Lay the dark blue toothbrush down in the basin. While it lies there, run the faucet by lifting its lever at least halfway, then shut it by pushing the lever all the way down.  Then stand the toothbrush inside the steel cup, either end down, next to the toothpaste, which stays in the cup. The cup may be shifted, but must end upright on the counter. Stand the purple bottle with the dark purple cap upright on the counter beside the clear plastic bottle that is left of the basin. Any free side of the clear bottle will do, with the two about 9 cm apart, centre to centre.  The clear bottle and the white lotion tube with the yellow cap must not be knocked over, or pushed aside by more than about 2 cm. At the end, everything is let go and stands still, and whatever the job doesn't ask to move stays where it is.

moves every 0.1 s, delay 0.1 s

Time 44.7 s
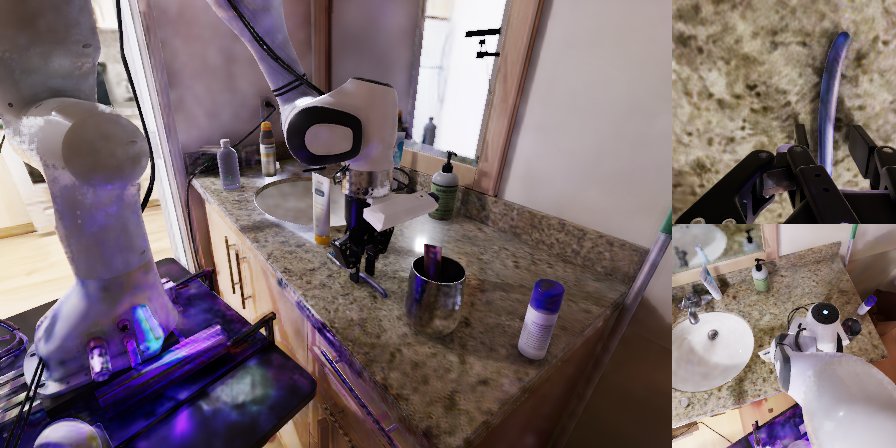C526 R514594385500600498421499438037e434446371

R494502506503502501500
R495501504
R496501502
R497500501
R498500501
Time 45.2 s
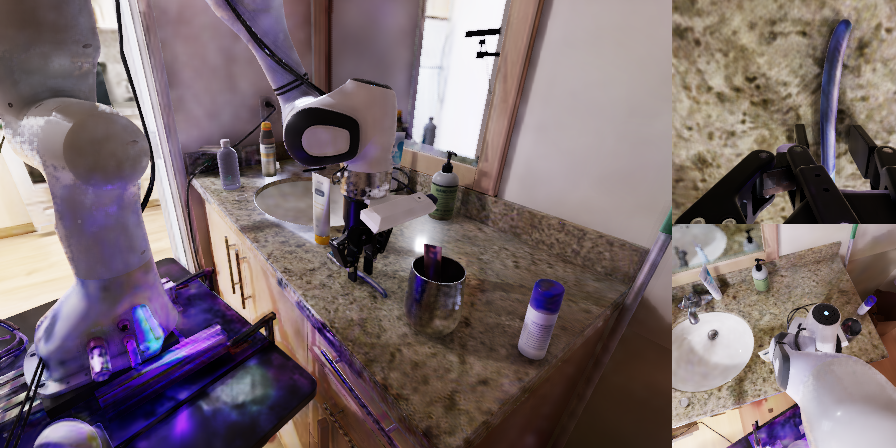C526 R512595386499600500420499440037e434446372

hold
hold
hold
R500499500500500500464
R500499500500500500464
R499499500500500500466
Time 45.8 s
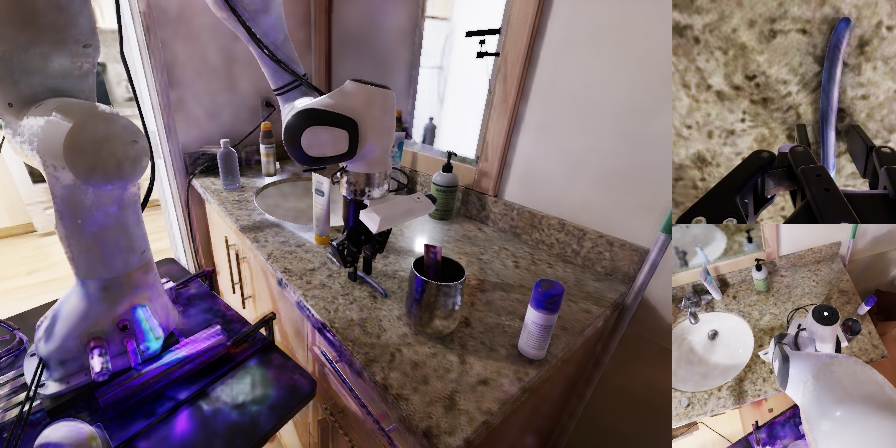C526 R513595386500600500420500440019e434446372

R500500500
R500500500500500500509
R500500500500500500509
R500500500500500500509
hold
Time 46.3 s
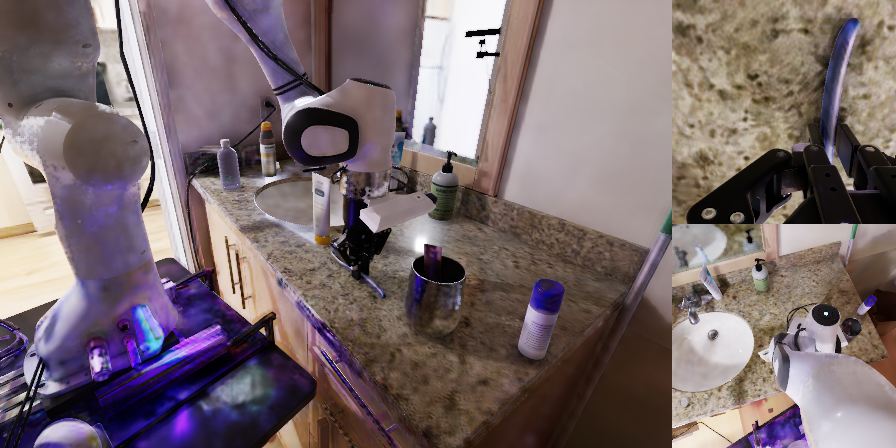C526 R513595387500600500420500440019e434446371

hold
hold
R500500500500500500481
R500500500500500500481
R500500499500500500482
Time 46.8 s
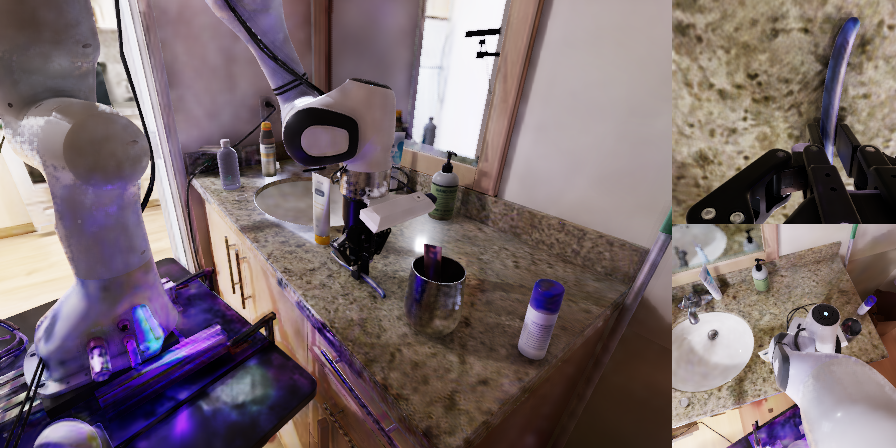C526 R513595387500600500420500440015e434446371

R500500499500500500490
R500500499500500500490
R500499499500500500490
R500491499
R500484499
R510478502
R519473505
R536472519
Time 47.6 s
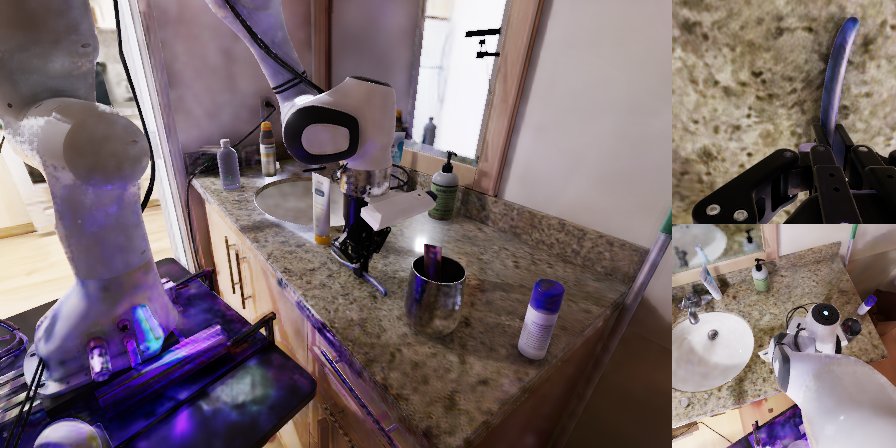C526 R514593388501600501421501439011e433446371

R549473531
R547479552
R542487568497501502490
R524497577494509502490
R510502581492519501490
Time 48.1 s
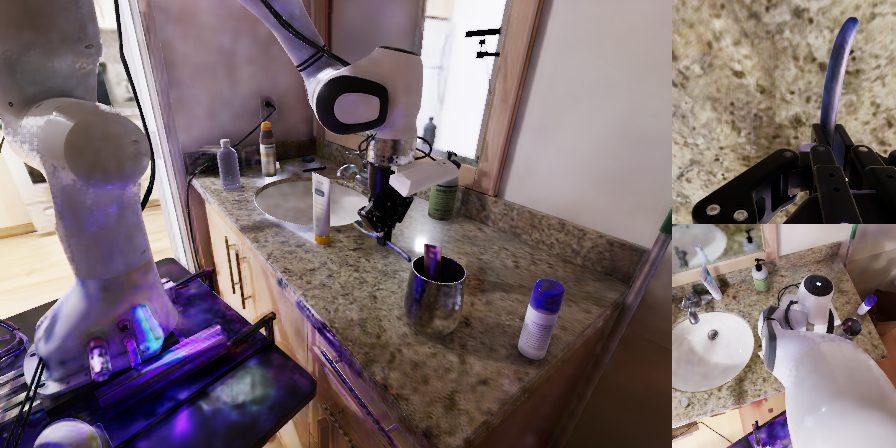C526 R526583403502600505421504439011e434446375

R496504577491530500490
R487502572491537500490
R480500565490541500490
R478499559489543500490
R476500556488544500490
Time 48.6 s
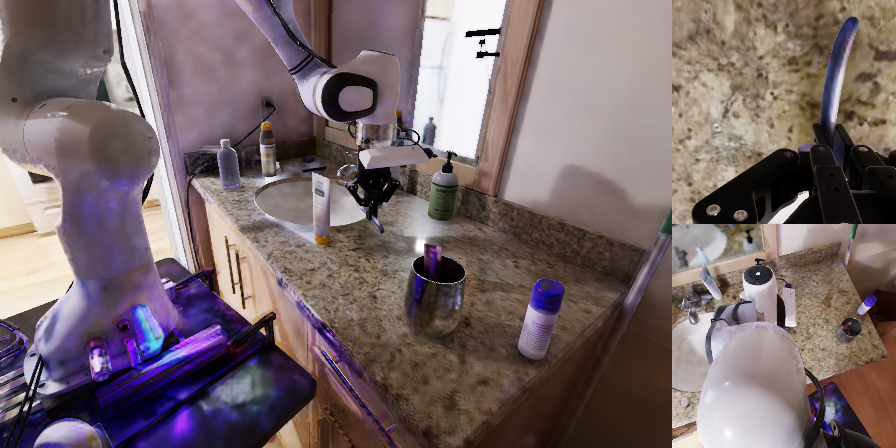C526 R520584434501600499404500473011e435450389

R474502553487544500490
R473506552486544500490
R471509552486543501490
R470516552487544501490
R468521552489544502490
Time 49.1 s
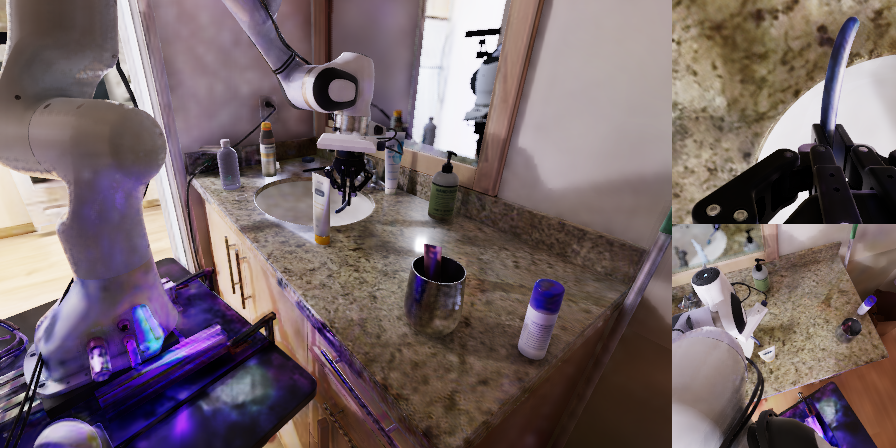C526 R506585455494599490404497527011e432454400

R469531549489545503490
R469538546489545504490
R474548540490539504490
R478557535491534503490
R486560525493523502490
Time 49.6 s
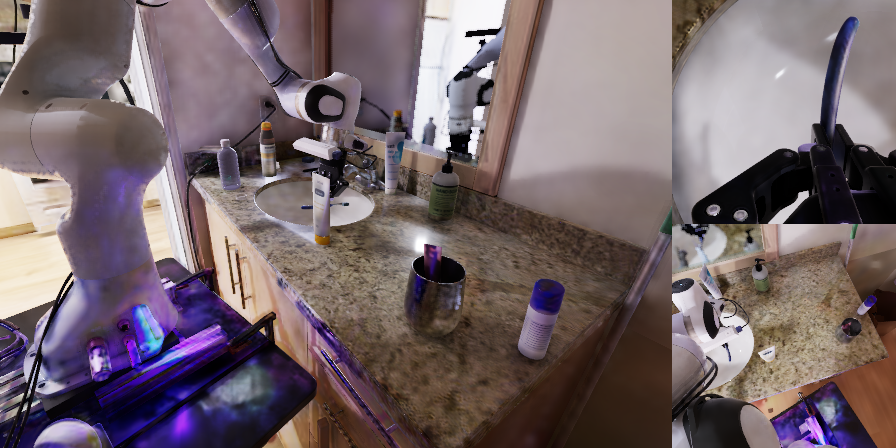C526 R491597473482598488431496572011e431463414

R492560518494514500490
R500553513496508499490
R504545509497506499490
R507535507498505499490
R508528506498504499490
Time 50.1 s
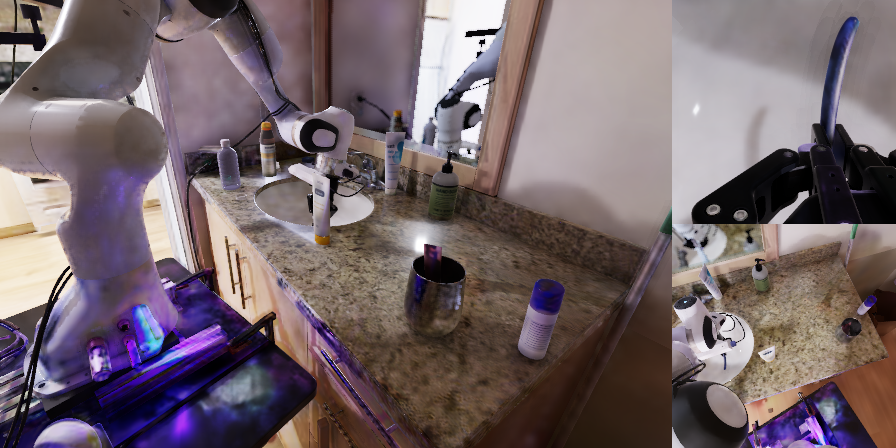C526 R485618478478597486441498581011e432475426

R508522505498504499490
R507518505499503499490
R506516505499503499490
R506514505499503499490
R505511504
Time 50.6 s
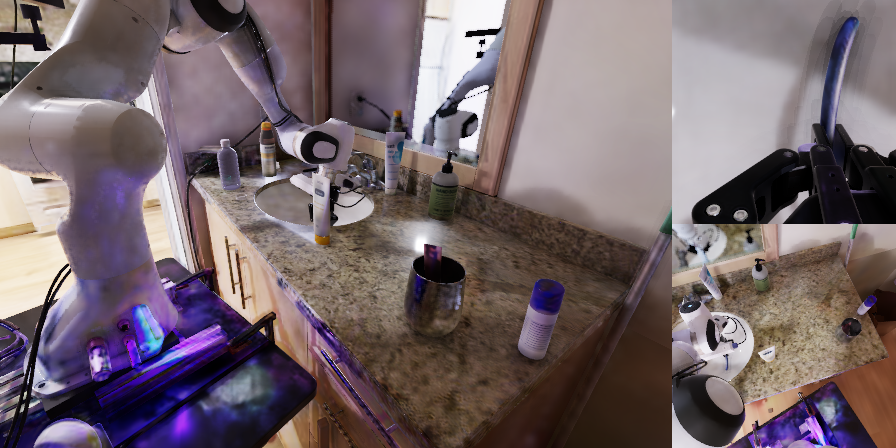C526 R486624478479597486442499581011e434479428

R506508504
R506506504
R506504504
R505504504
R505504504
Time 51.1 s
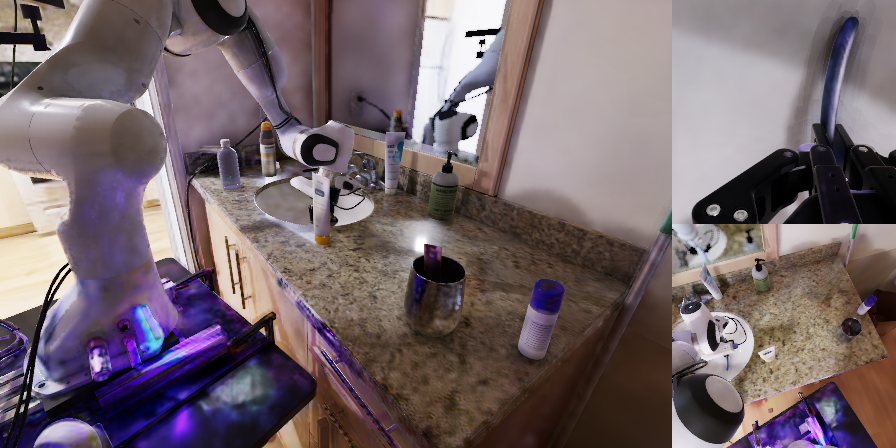C526 R486625478479597486442499581011e434480429

R504504503
R503503502
R501502500
hold
R499499498
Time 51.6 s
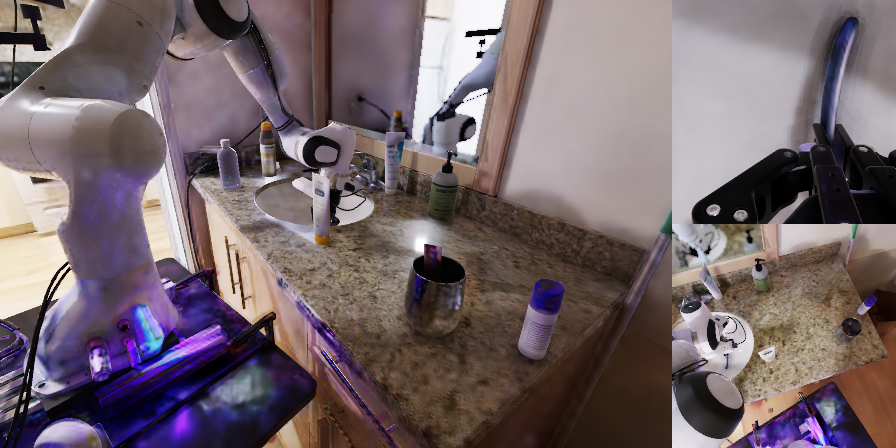C526 R487627480479597486444500583011e435482430

R499498498
R499498498
R499498498
R499498498
R500498498
